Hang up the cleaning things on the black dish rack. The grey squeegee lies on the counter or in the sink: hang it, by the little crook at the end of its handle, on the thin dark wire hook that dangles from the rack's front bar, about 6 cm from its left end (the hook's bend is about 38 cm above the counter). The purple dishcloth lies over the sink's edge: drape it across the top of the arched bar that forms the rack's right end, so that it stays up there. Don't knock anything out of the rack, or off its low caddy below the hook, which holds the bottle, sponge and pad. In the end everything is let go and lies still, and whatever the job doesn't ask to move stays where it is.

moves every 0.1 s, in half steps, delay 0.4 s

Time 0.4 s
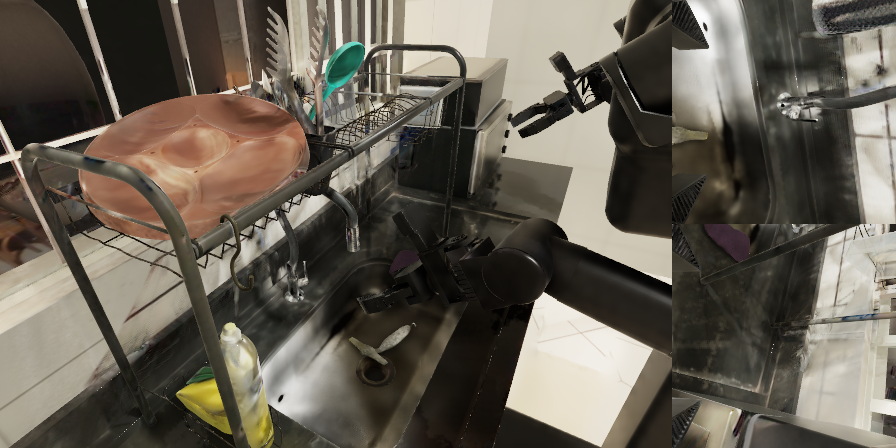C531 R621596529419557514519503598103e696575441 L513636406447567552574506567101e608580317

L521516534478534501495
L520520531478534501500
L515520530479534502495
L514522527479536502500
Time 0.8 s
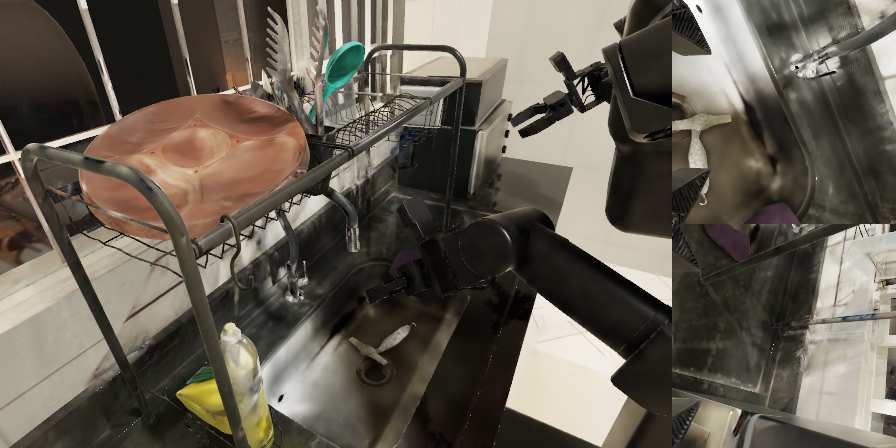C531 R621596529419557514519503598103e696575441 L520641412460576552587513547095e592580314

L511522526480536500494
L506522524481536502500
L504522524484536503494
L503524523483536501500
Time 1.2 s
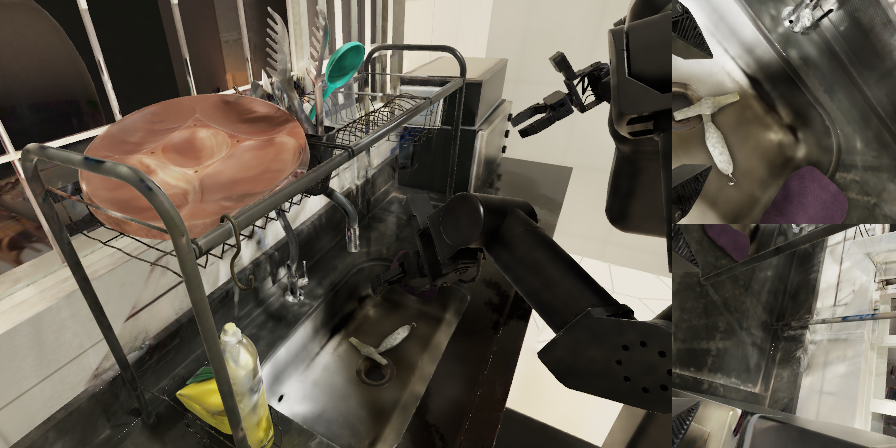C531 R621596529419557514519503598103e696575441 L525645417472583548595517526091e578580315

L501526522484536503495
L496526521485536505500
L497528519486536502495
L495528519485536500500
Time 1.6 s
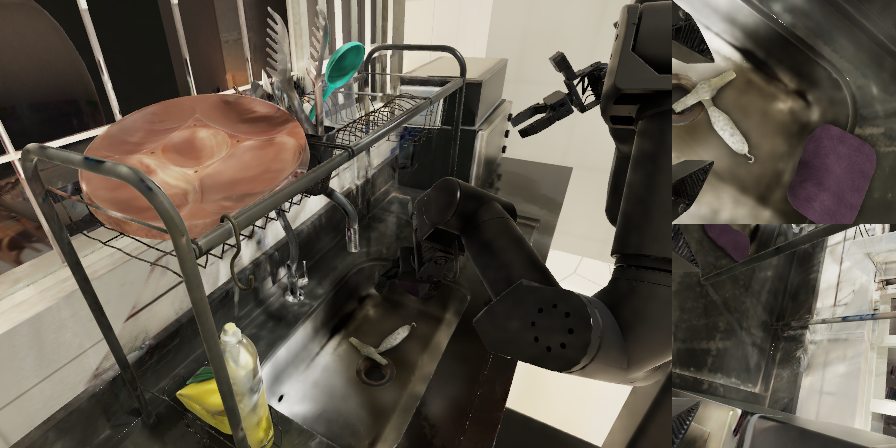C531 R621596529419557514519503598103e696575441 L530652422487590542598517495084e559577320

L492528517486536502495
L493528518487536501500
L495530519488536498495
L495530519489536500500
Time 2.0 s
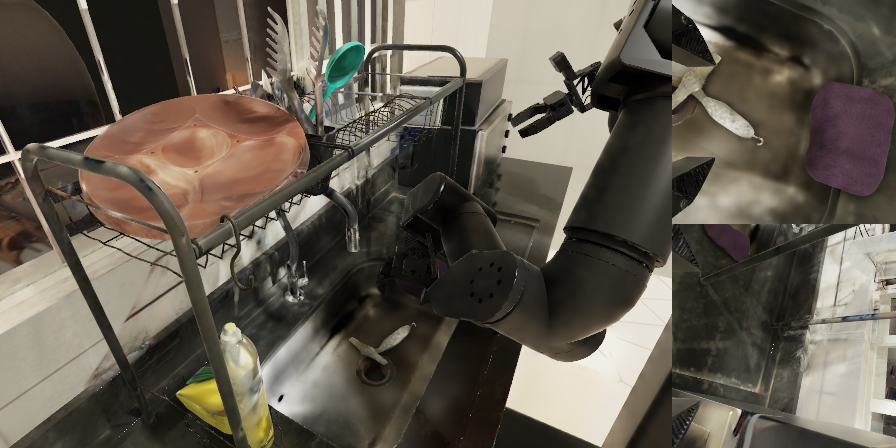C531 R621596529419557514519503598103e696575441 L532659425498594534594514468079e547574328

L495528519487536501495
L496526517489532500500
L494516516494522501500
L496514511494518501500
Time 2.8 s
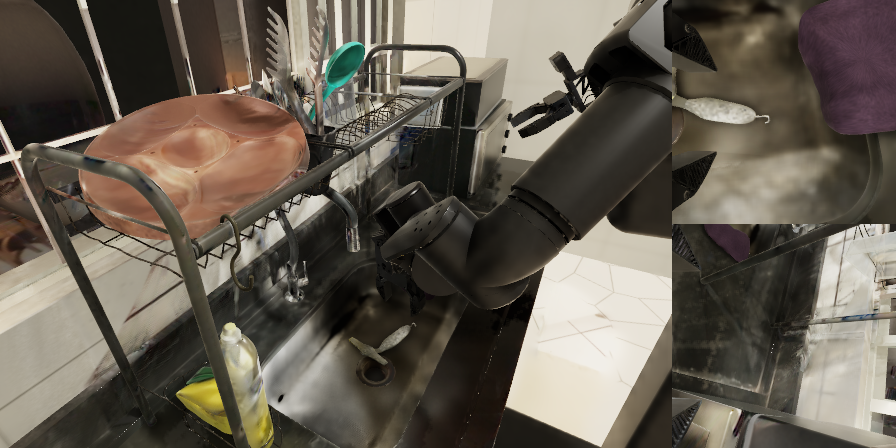C531 R621596529419557514519503598103e696575441 L533670430511598517571505429072e536569344

L499508507498510501500
L501510508497514499500
L500508504496508500500
L498502505
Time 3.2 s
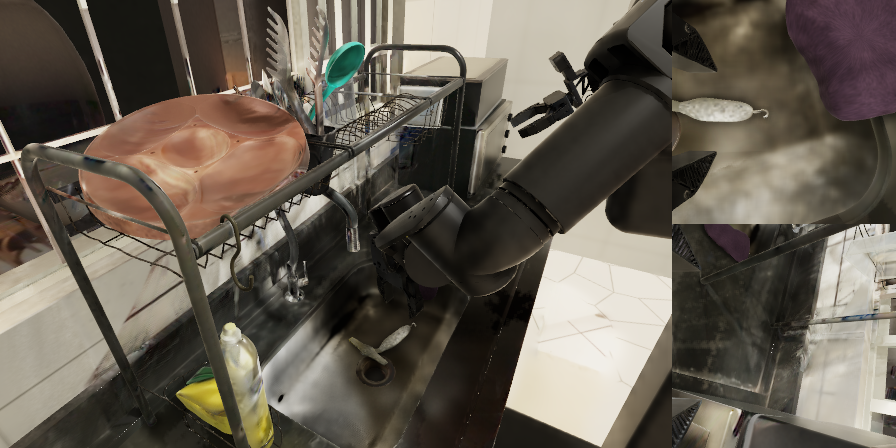C531 R621596529419557514519503598103e696575441 L533672431513598513564501423072e535569349

hold
hold
hold
L495524498500500500493
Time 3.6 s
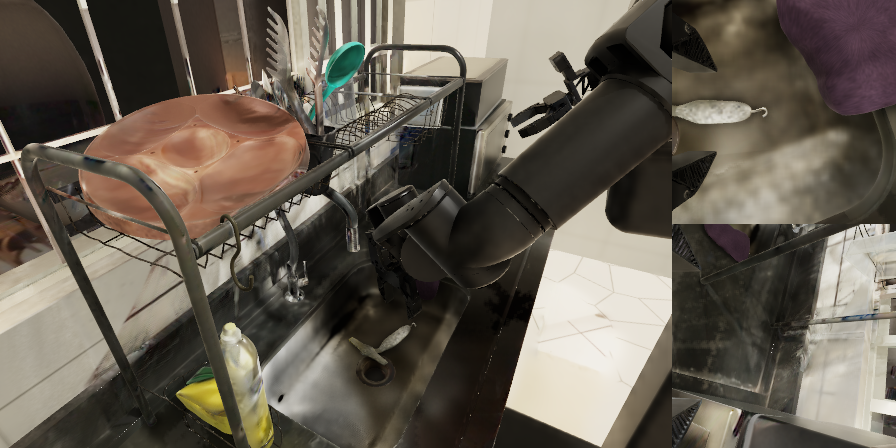C531 R621596529419557514519503598103e696575441 L533674432514598510559500420072e535569351

L491550495500500500493
L493566490500498500489
L500564489499498498492
L502556490499500498495
L502534495
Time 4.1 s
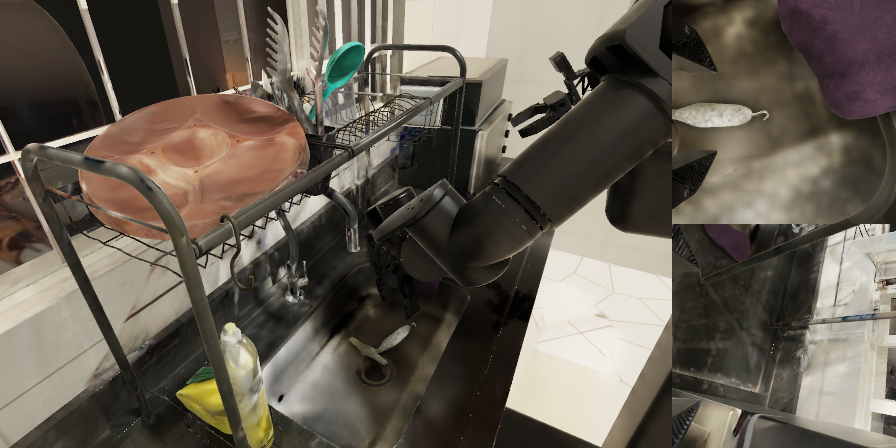C531 R621596529419557514519503598103e696575441 L531678432513599511559501419067e536570353

L505528496
L504528498
L506528498
L506520498
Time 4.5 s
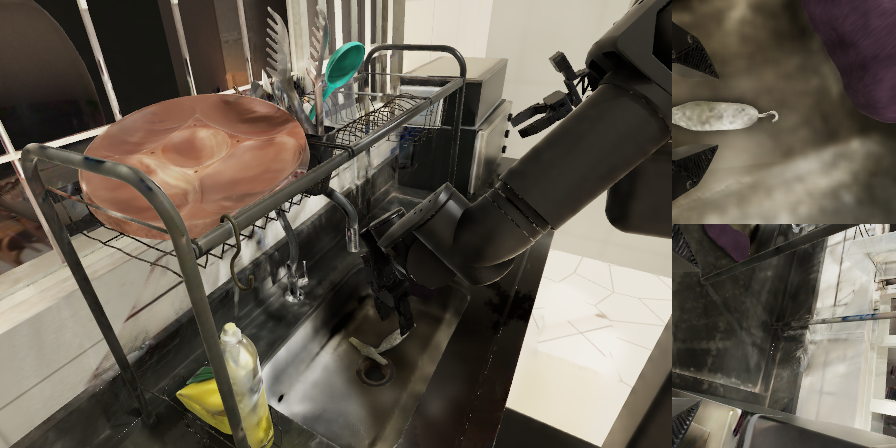C531 R621596529419557514519503598103e696575441 L530688431513599511560500420060e539573357

L506516499
L504516500
L506516499
L506516499
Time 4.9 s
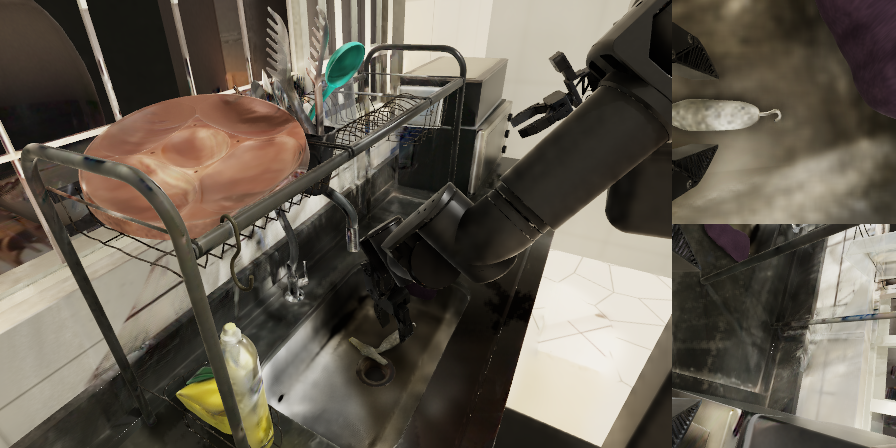C531 R621596529419557514519503598103e696575441 L530692430513599511560501420060e541574360

L506518499
L506514499
L506506499
L504502500
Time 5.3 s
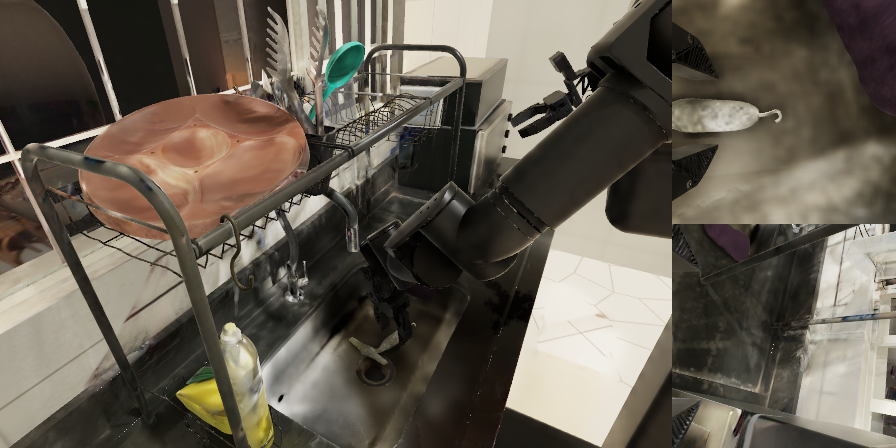C531 R621596529419557514519503598103e696575441 L530695430513599511560501420060e542575362

L504502500
L504502500
L504502500
hold
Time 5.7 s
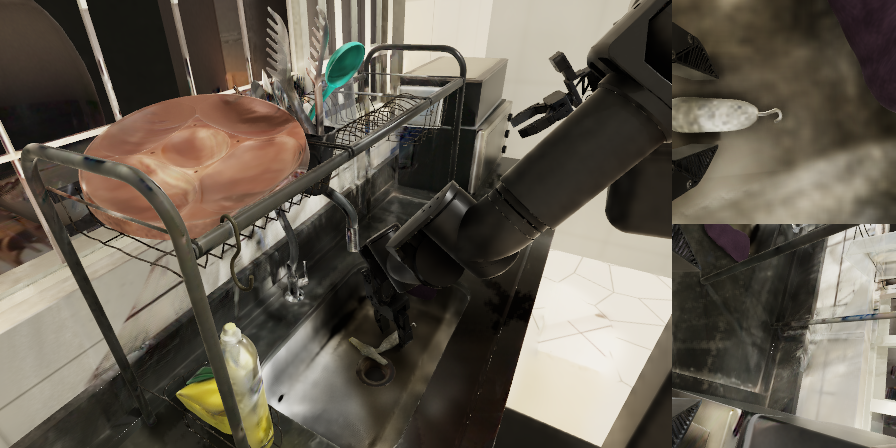C531 R621596529419557514519503598103e696575441 L530697430514598511560500420060e543575363

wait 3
L501500497500500500486
L503502497500500500486
L503502497500500500460
L498502494498498501460
L496500495498498501460
L498500494500500500470
L498500496500500500470
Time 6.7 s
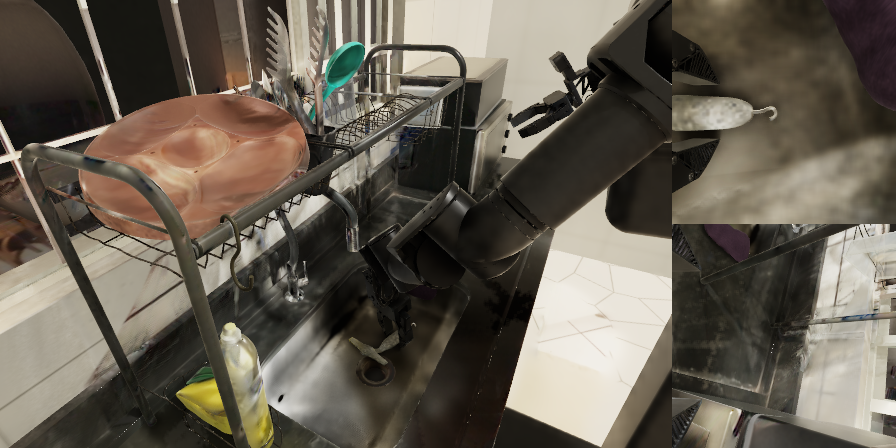C531 R621596529419557514519503598103e696575441 L531697431514598511559501420046e544575363

L497500497500500500470
L499474498
L502446499
L500416500505490502490
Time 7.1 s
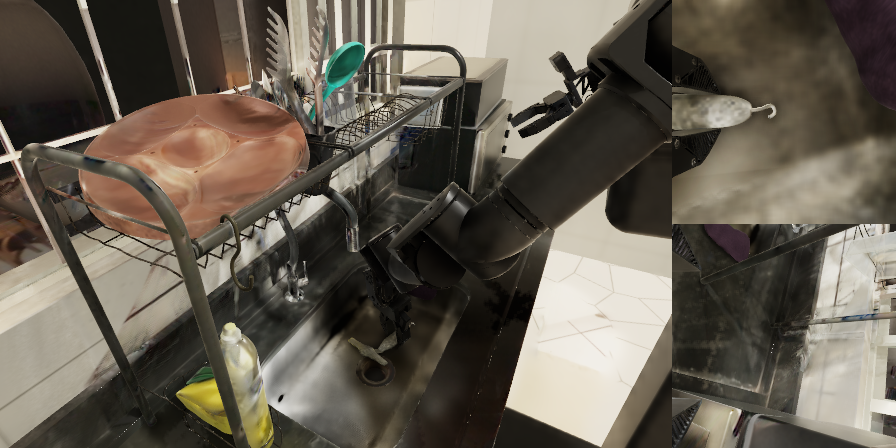C531 R621596529419557514519503598103e696575441 L531697430514598511560501420032e543575362

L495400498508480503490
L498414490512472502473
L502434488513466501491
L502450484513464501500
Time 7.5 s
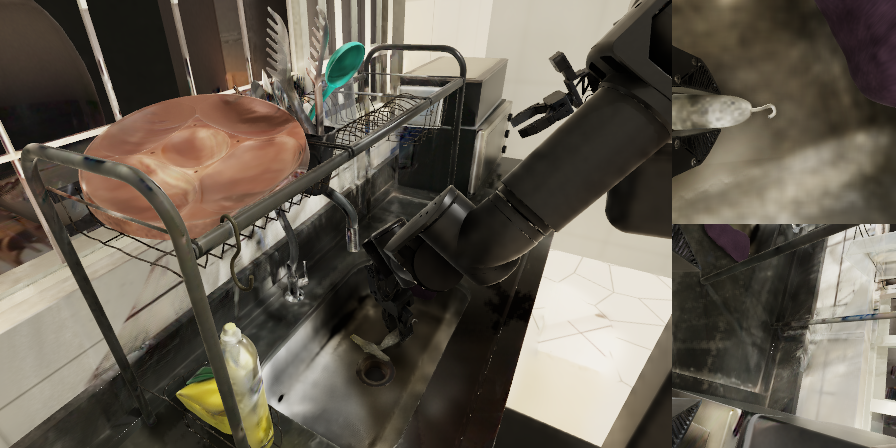C531 R621596529419557514519503598103e696575441 L532688430513598511562501422029e541574355

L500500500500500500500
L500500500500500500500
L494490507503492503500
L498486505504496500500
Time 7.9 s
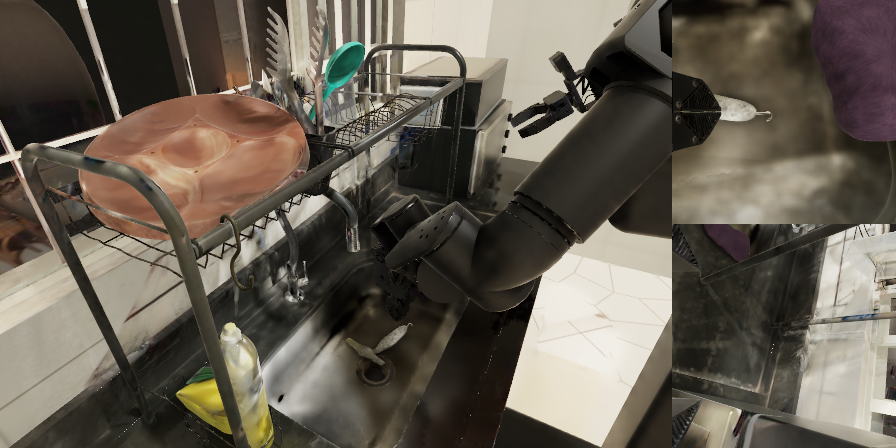C531 R621596529419557514519503598103e696575441 L531673428508597522578508438000e539572343

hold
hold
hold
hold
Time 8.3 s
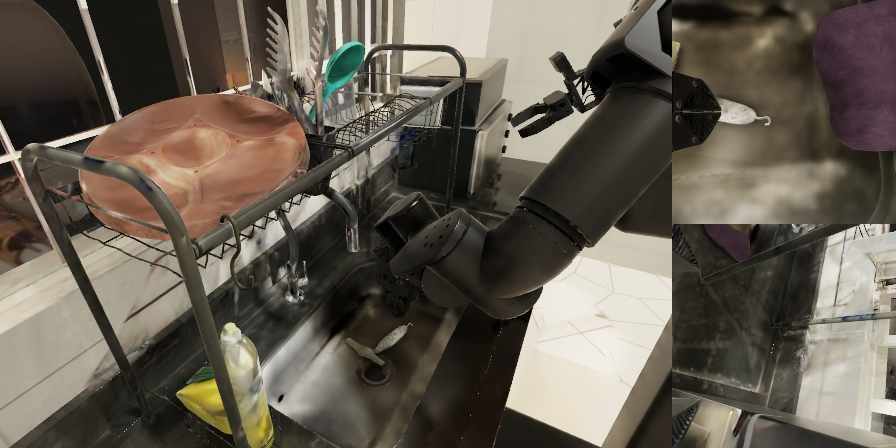C531 R621596529419557514519503598103e696575441 L531673429507597522578508438000e540572341

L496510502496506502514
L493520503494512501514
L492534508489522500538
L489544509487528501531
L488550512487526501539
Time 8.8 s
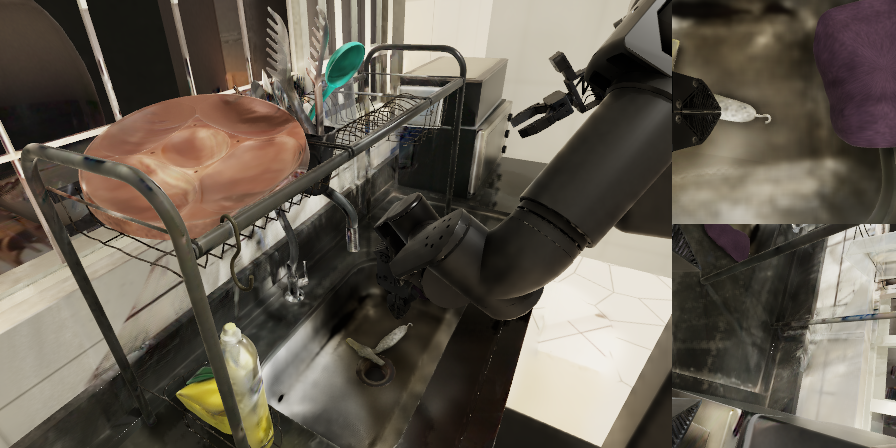C531 R621596529419557514519503598103e696575441 L531674428508597521577508437001e540572342

L488550512490522502525
L493548509494514502517
L499542507498506501507
L502534504
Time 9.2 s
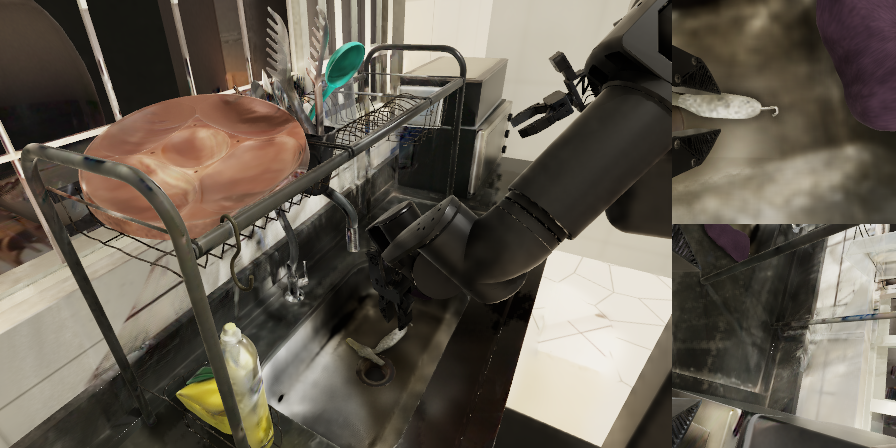C531 R621596529419557514519503598103e696575441 L529683428511599511566501424041e539573350

L503528503
L507524501
L508520503
L508514503
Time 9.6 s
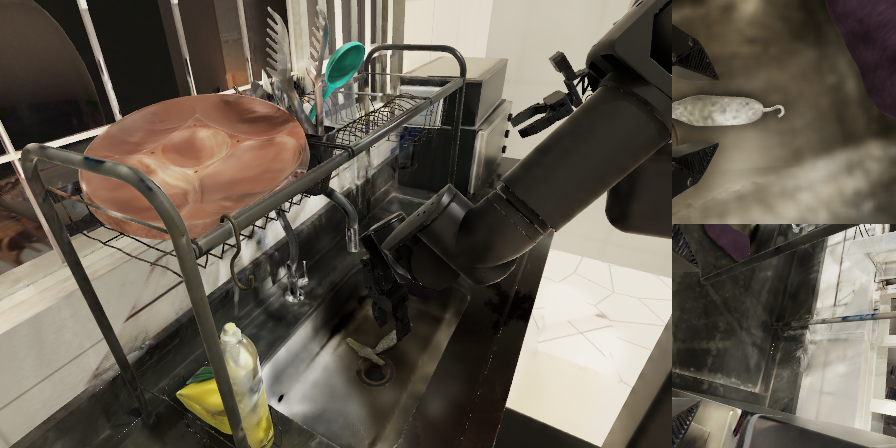C531 R621596529419557514519503598103e696575441 L527691429510599508561500421058e541574359

L508512503
L508514503
L508516503
L508516503
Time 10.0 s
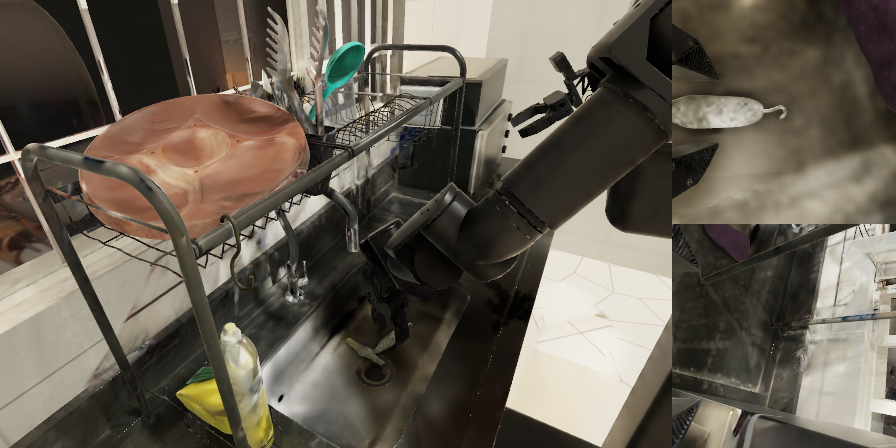C531 R621596529419557514519503598103e696575441 L527695429510599508561500421058e543575362

L506510504
L505504502
L506502504
L506502504
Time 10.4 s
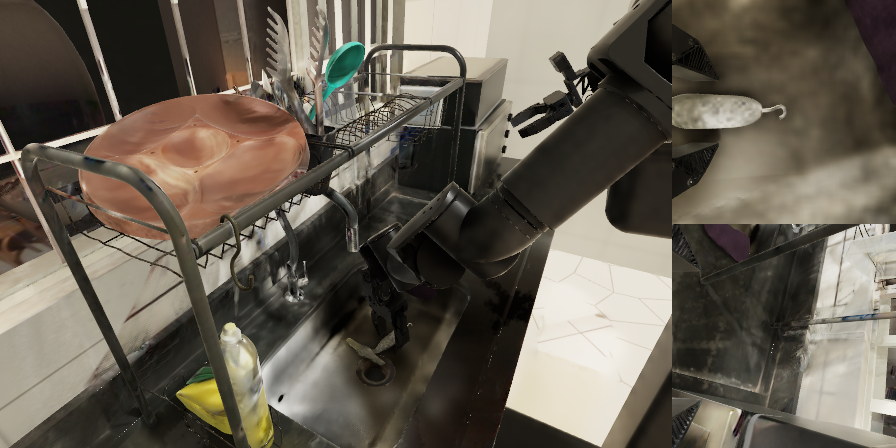C531 R621596529419557514519503598103e696575441 L527698429510599508561500421058e544576364

L505502502
L505500502
L505500502
hold
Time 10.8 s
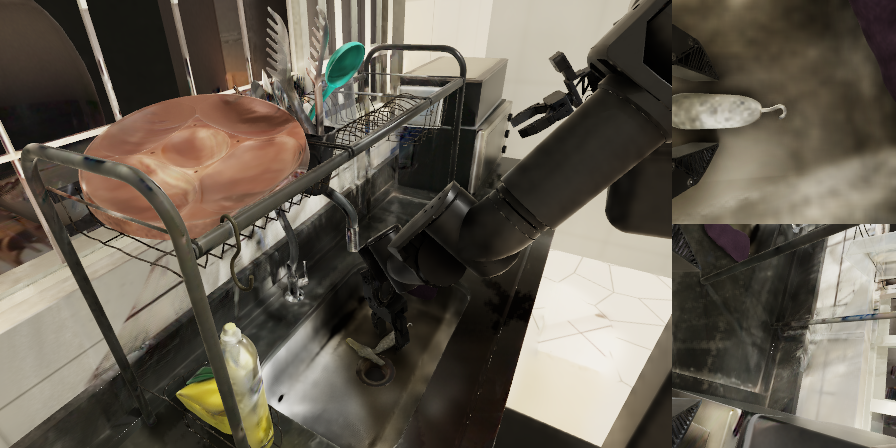C531 R621596529419557514519503598103e696575441 L527698429511599508561500421058e544576365

hold
hold
hold
L500500500500500500460
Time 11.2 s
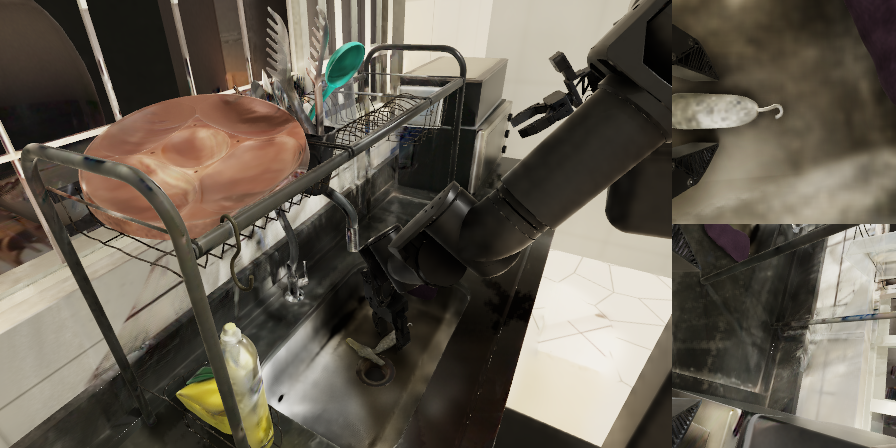C531 R621596529419557514519503598103e696575441 L528698429511599508561500420058e544576365

L500500500500500500460
L503502497499500498460
L507508491497500499467
L506506489497500499469e506504504
L506502493499500498469
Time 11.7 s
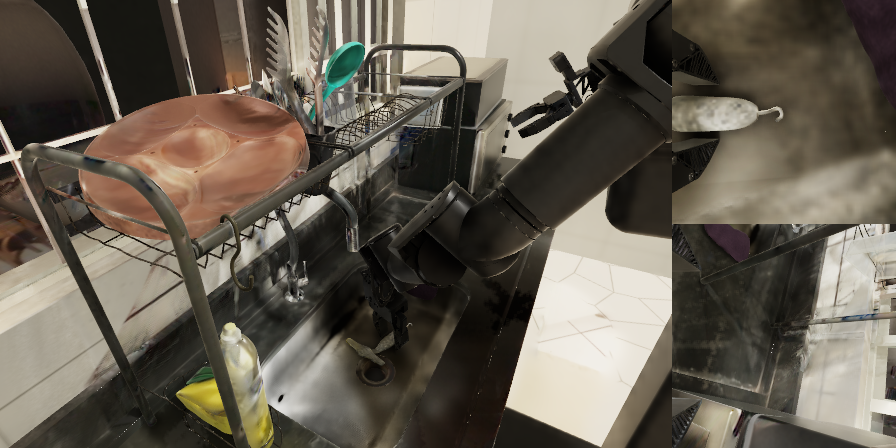C531 R621596529419557514519503598103e696575441 L527697431510599509561501421033e544576364

L500500500500500500469
L500500500
hold
hold
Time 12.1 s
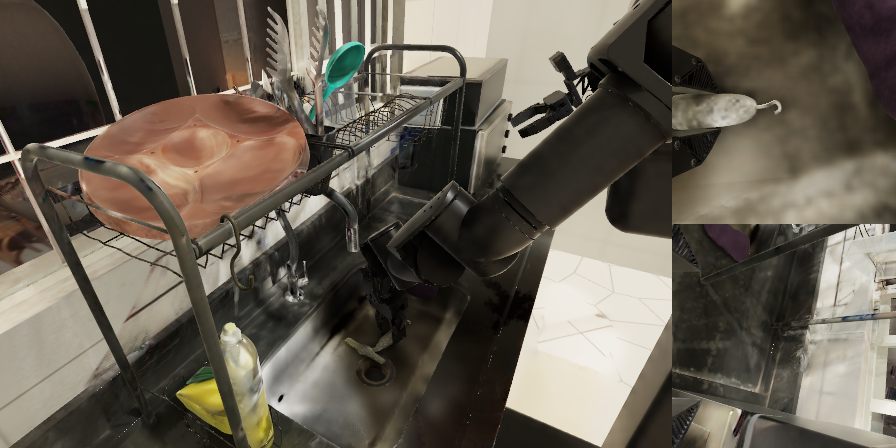C531 R621596529419557514519503598103e696575441 L528697430511599509561501420032e544575364

hold
L497496499
L497492499
L497486497
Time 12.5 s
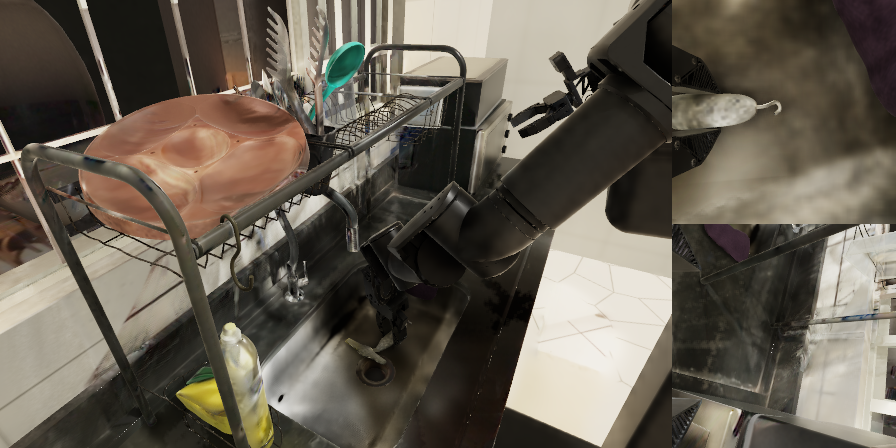C531 R621596529419557514519503598103e696575441 L528697431511599509561501420032e544576364

L497482497
L495486498
L494494501
L491496500
L494496501
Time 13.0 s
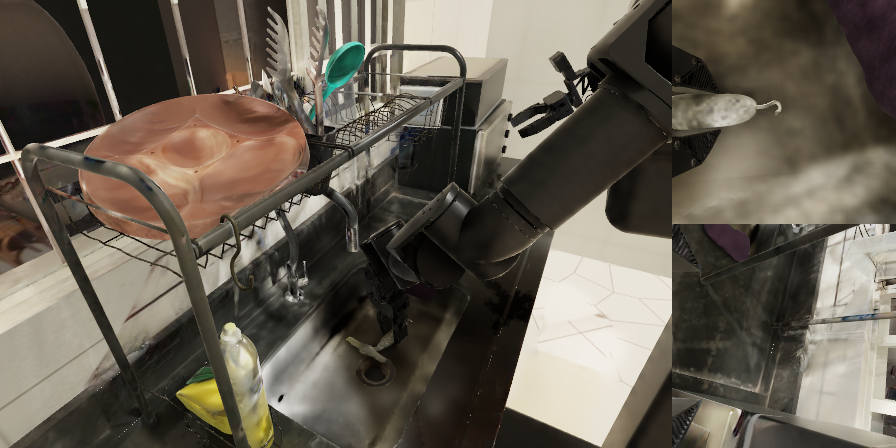C531 R621596529419557514519503598103e696575441 L529695430511599509560501420032e543575363

L494496501
L494498501
L494498501
hold
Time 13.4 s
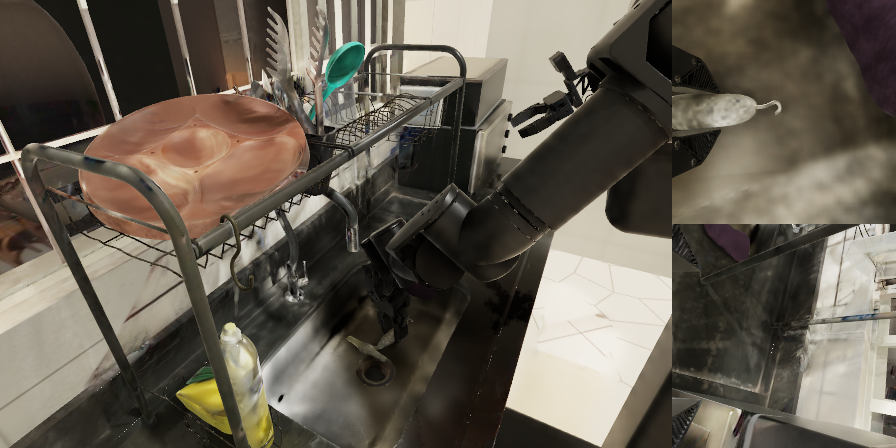C531 R621596529419557514519503598103e696575441 L529694430511599509560501420032e543575361

hold
hold
hold
L504476500
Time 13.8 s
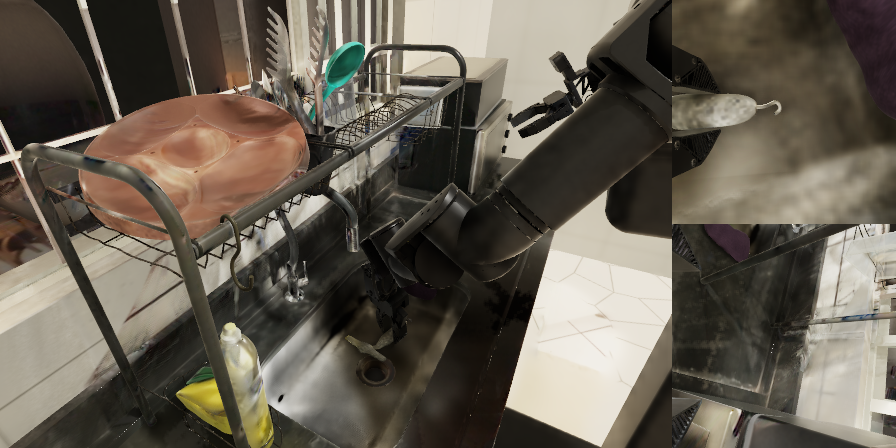C531 R621596529419557514519503598103e696575441 L528694430511599509561501421032e542575361

L508452499
L508434499503494501490
L507428495504490500490
L507434491509480500490
L507442486513470501490
L509452481513464501490
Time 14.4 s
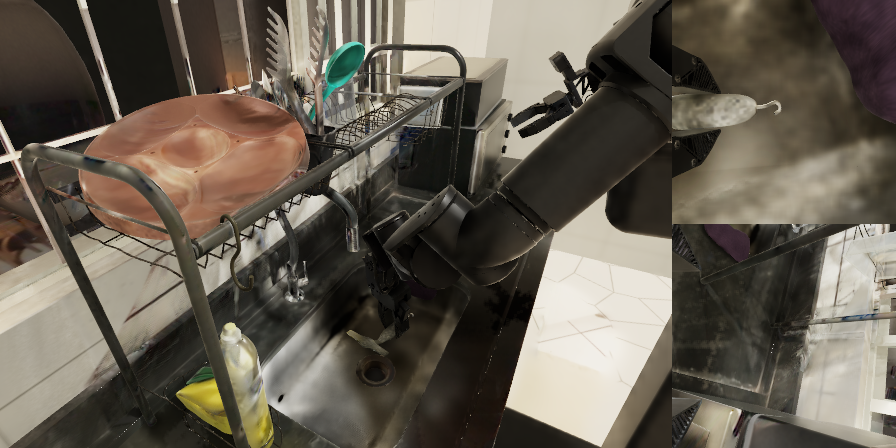C531 R621596529419557514519503598103e696575441 L529688430511599509561501421032e541574357

L509458481513464501490
L510462483515464500490
L510462483514464498490
L511462480513464499490
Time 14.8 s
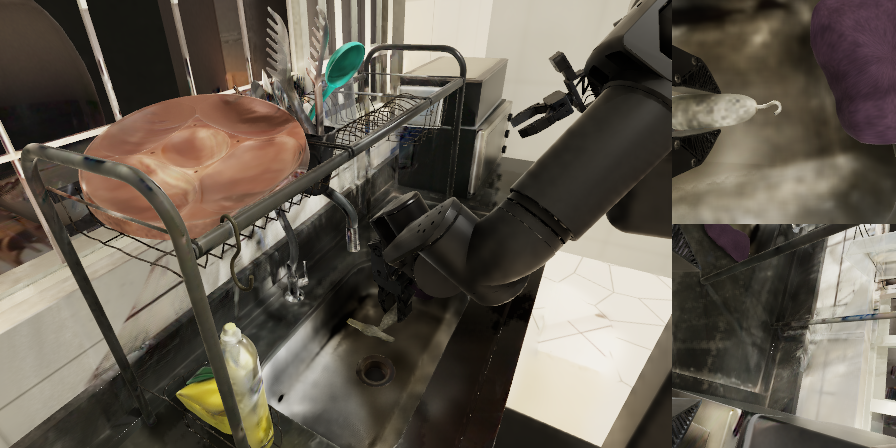C531 R621596529419557514519503598103e696575441 L529673429506598519576508435032e540572343

L509462481513464501490
L513462479514464498490
L511464476514464498490
L507464471515462500490
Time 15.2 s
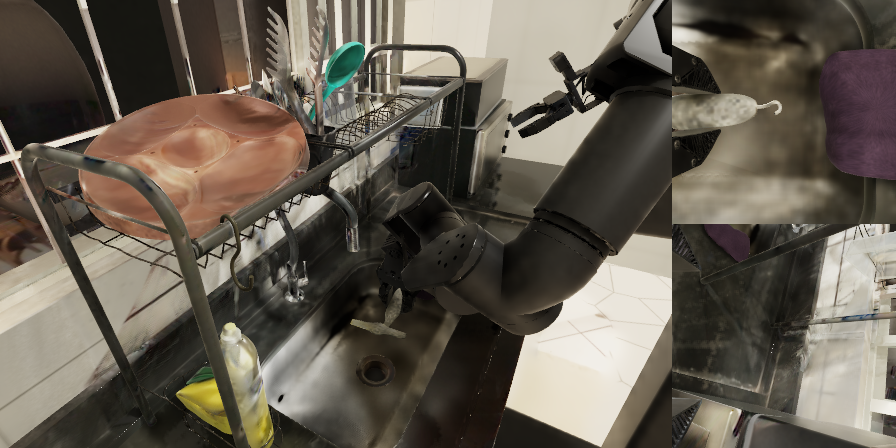C531 R621596529419557514519503598103e696575441 L529664427498595530590515458032e545574333

L508464468515462500490
L511464465514464498490
L510462463514466498490
L503462453517464499490
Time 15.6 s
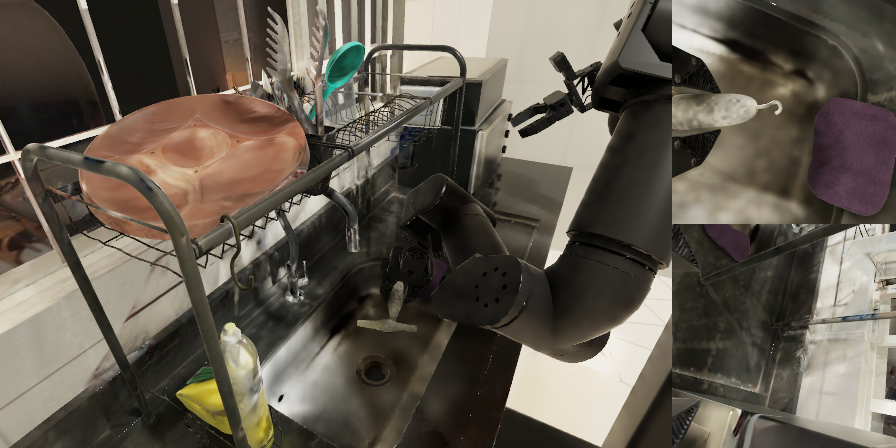C531 R621596529419557514519503598103e696575441 L527655423487591539597520485032e554576324

L500462445517464499490e609504455
L498468435514468498490
L495472434515472500490
L493478440513476501490
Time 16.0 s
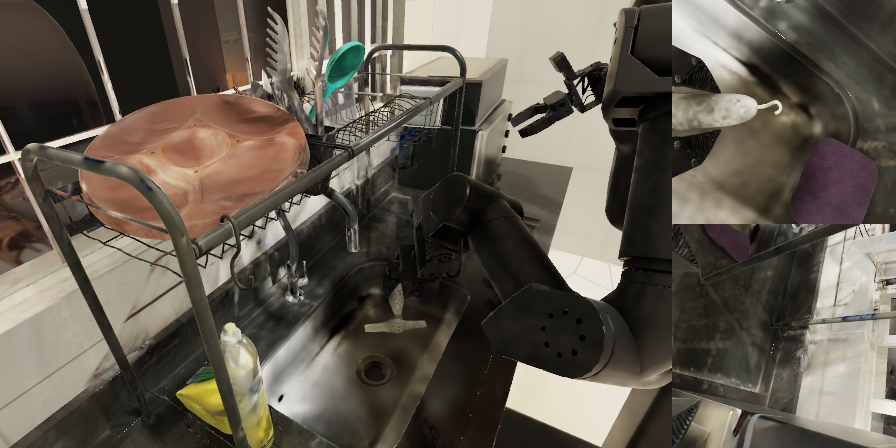C531 R621596529419557514519503598103e696575441 L525645417474586545597522512032e569578316

L496480436511476500490
L491474434513476499490
L489474435511476500490
L488476433512476502490
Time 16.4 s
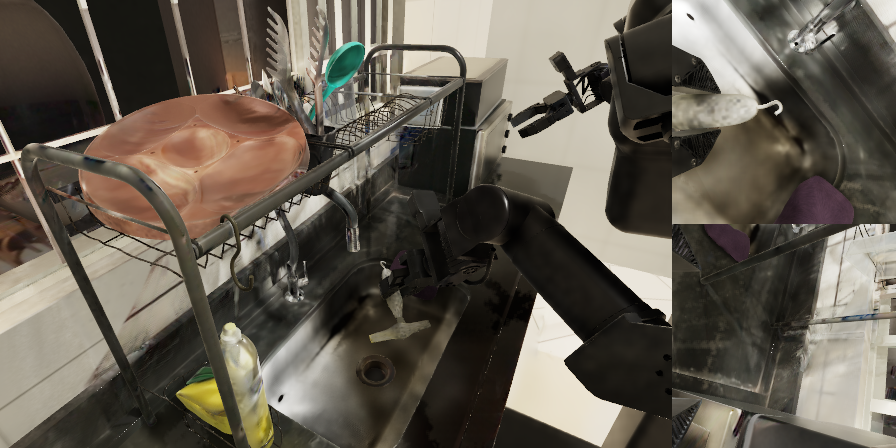C531 R621596529419557514519503598103e696575441 L522638406464580548592522533032e587577308

L487472436514478503490
L484474428512476503490
L482472429512478503490
L482470434513478505490
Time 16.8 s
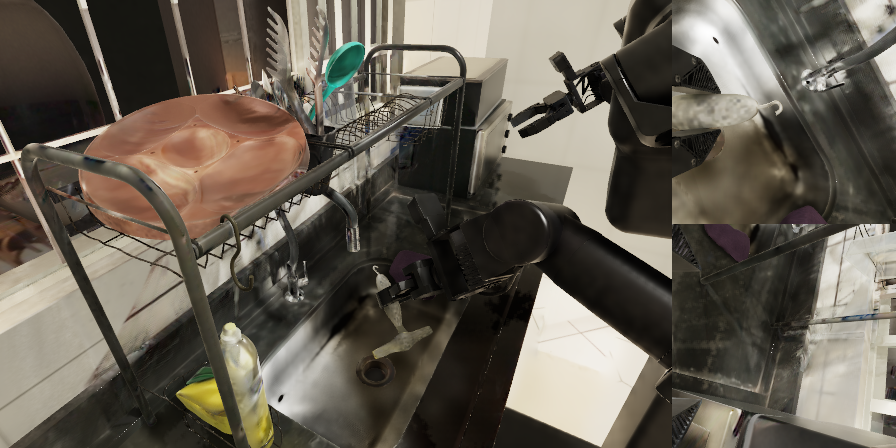C531 R621596529419557514519503598103e696575441 L518631395455574549585519549032e603572304

L479470431513478505490
L488484453510486502490e532474493
L477472438511484506490e533466490
L465454419516478513490
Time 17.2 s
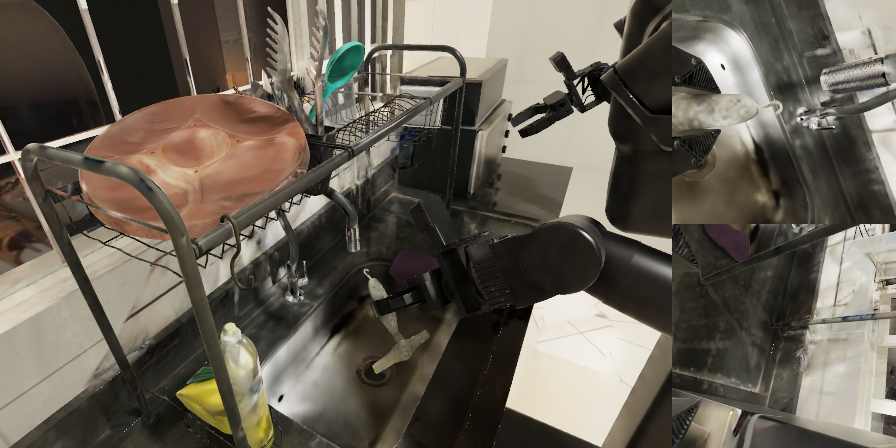C531 R621596529419557514519503598103e696575441 L513624382444567549576517563032e616566303

L455448397520474515490
L456450399522476516490e535470500
L450446400521478519490e515472489
L451448402517480519490
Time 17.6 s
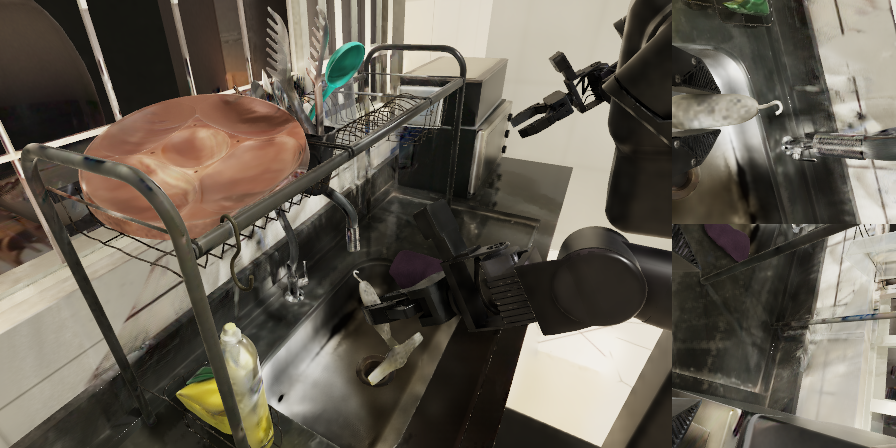C531 R621596529419557514519503598103e696575441 L507615371434557549567514573032e624561303

L448446407518480521490
L445442408521480524490e491502495
L443440409523480523490e479500483
L446444412520482520490
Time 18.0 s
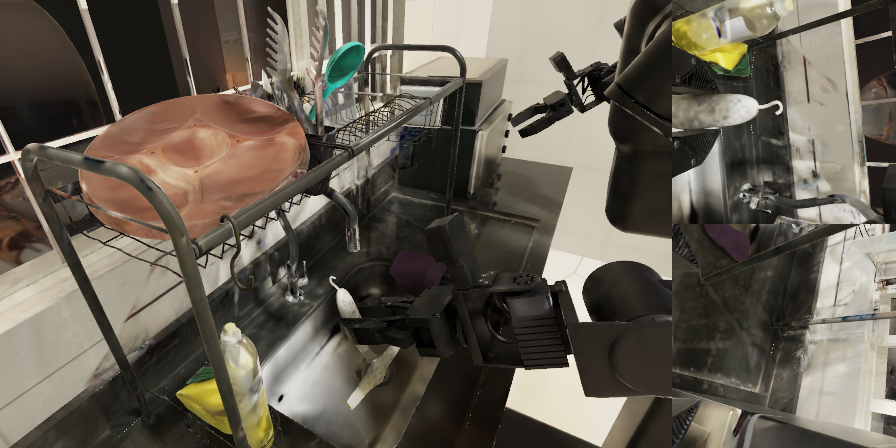C531 R621596529419557514519503598103e696575441 L497603352421540546554510584032e630558304

L451456438513488514490
L457468466507494510490e465500474
L464476483505496507490e465488465
L474488490
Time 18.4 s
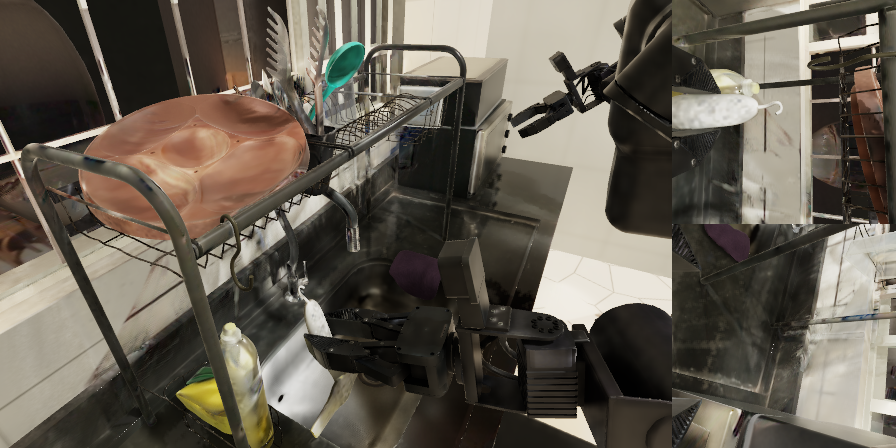C531 R621596529419557514519503598103e696575441 L486591335410519539541503591032e627558303

L487498495
L486496497
L484496498
L482494499e480490480
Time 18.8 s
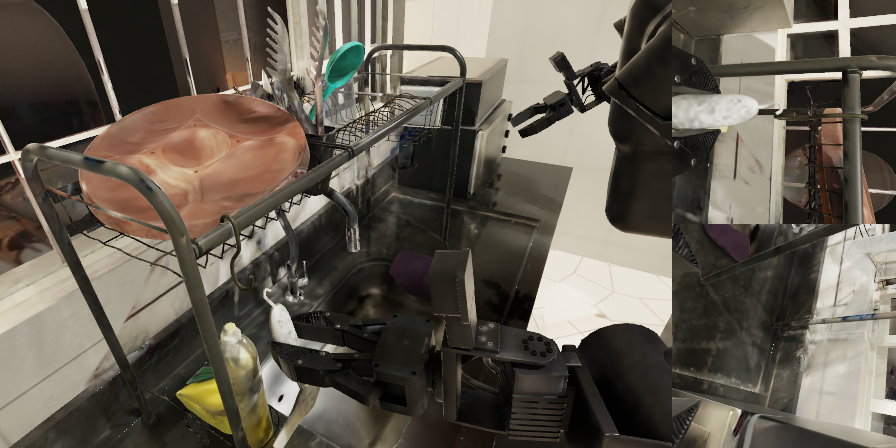C531 R621596529419557514519503598103e696575441 L479585330408513537537502593032e623559300

L484496498e480488480
L488498503
L489500500
L488500498
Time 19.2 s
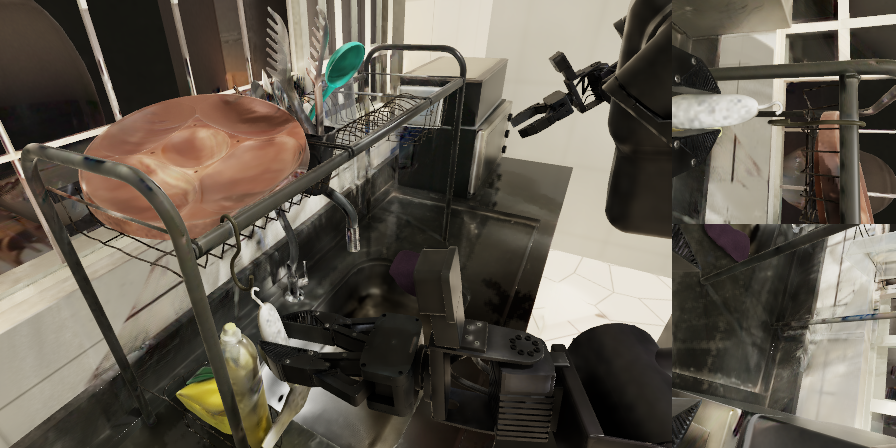C531 R621596529419557514519503598103e696575441 L476584329408513536537502593032e620559298

L493498499
L496500500
hold
hold
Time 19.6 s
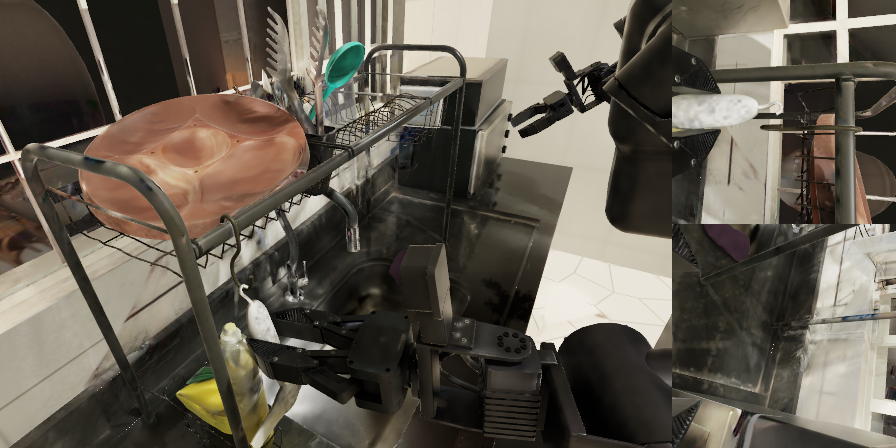C531 R621596529419557514519503598103e696575441 L473583329408513537537502593032e617558296

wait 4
L496506506
L491510510
L492512517
L493510518
L502506519
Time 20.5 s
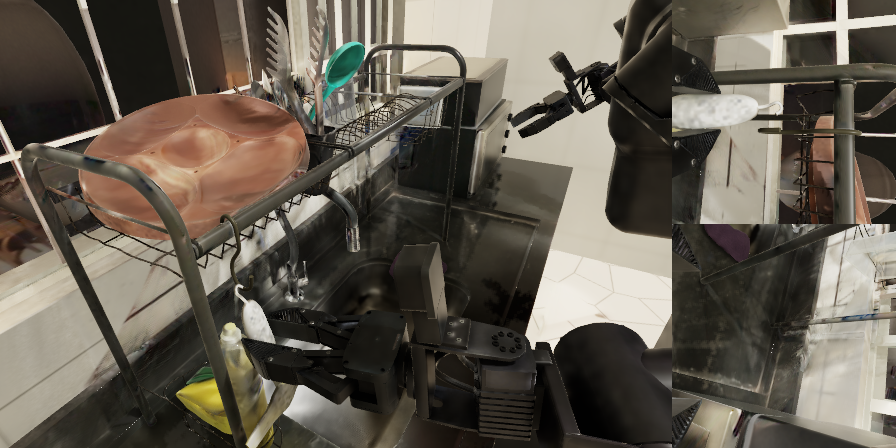C531 R621596529419557514519503598103e696575441 L473583329408513537537502593032e616558296

L508502518
L509500516
L510502513
L509504511
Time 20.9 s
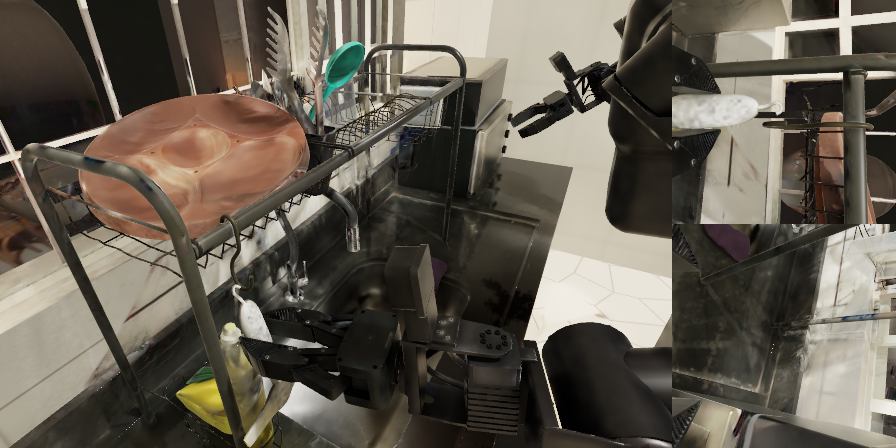C531 R621596529419557514519503598103e696575441 L471585332408513537537502593032e615560296

L509506511
L507510512
L507516512
L507516512
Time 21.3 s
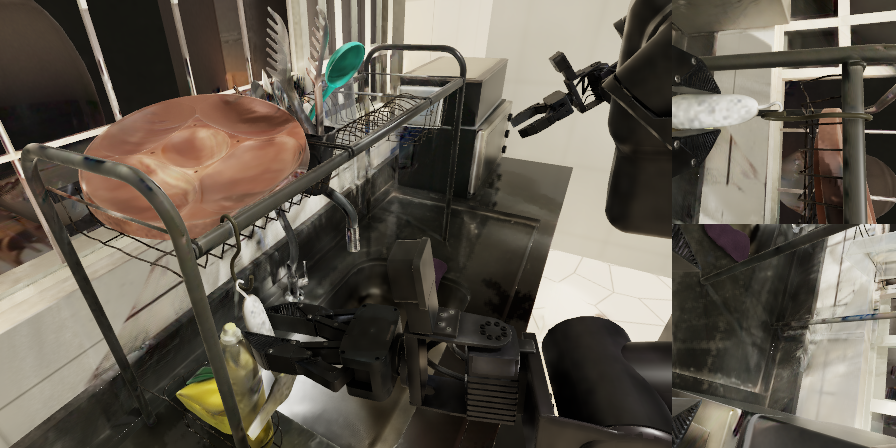C531 R621596529419557514519503598103e696575441 L472585333407513535536502593032e615560297

L506516513
L506516513
L506514513
L506510513
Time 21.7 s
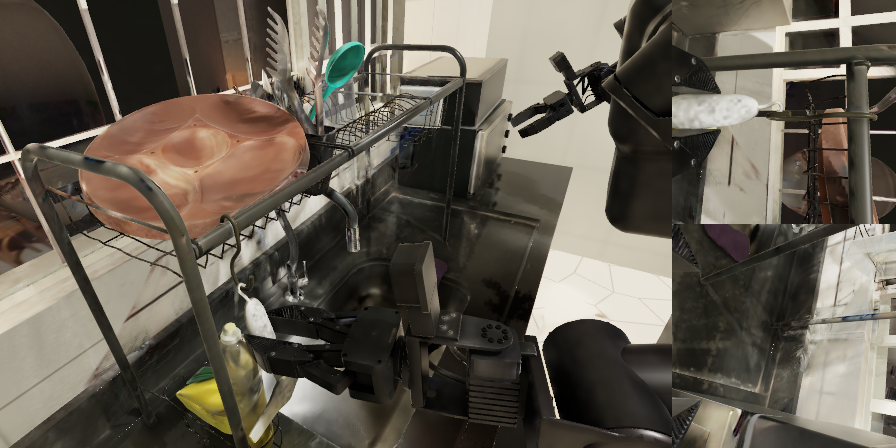C531 R621596529419557514519503598103e696575441 L472587333407513535536502593032e615560297

L506506513e498496494
L506504513e498494494
L506504513
L506504513
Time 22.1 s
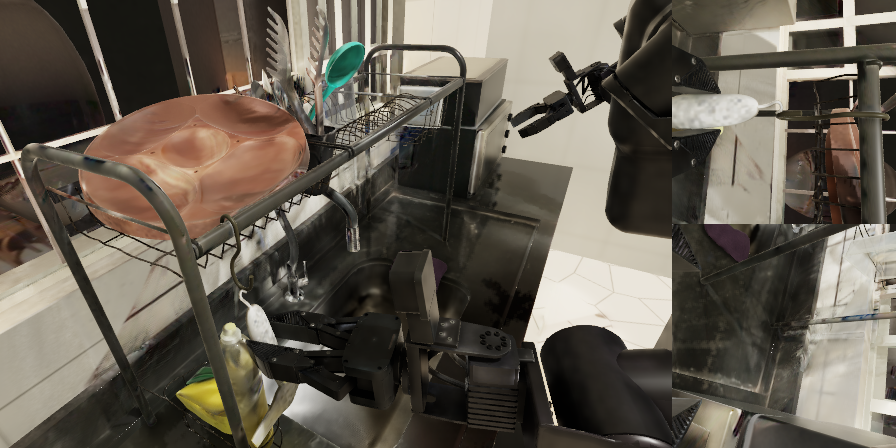C531 R621596529419557514519503598103e696575441 L472588333407513535536502593032e615561298

L505504511
L505504511
L506502513
L505502511
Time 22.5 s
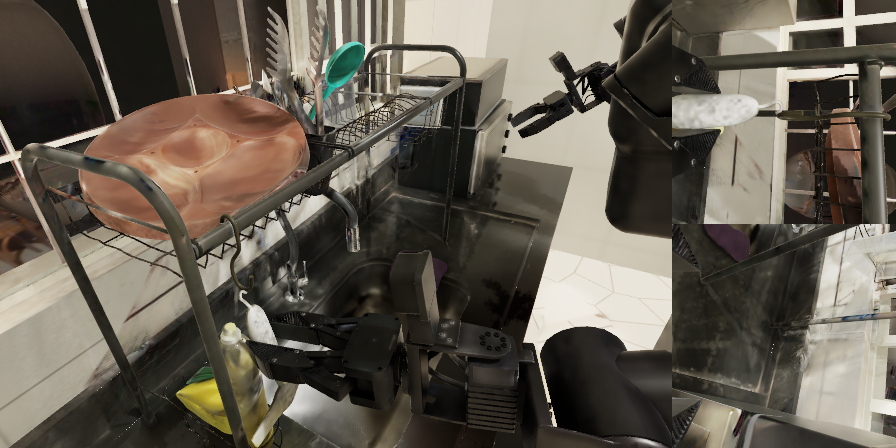C531 R621596529419557514519503598103e696575441 L472589333407513535536502593032e615561297

L505502511
L505502511
L505502511
L505502511
L501500502
L497500493
L493492494
L489482496
L492478497
L495482498
L501490502
L504494505
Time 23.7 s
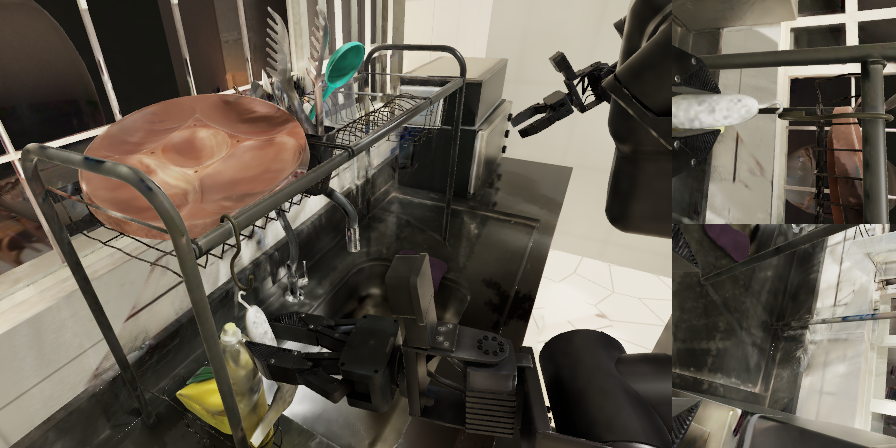C531 R621596529419557514519503598103e696575441 L472588333408514537538501593032e614560296

L505498502
L507500506
L508502509
L508502508
